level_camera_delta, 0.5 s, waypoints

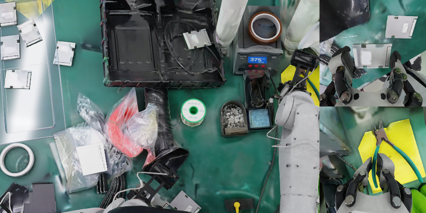R 390 1270 376, 20 79 58, 94 0 -33, 9. L -19 1223 40, 21 95 23, 77 -1 -64, 77. Camera 1294, 0 97 24, 100 0 0

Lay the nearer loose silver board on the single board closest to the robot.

R500500500500500500491 L562521489502505499459
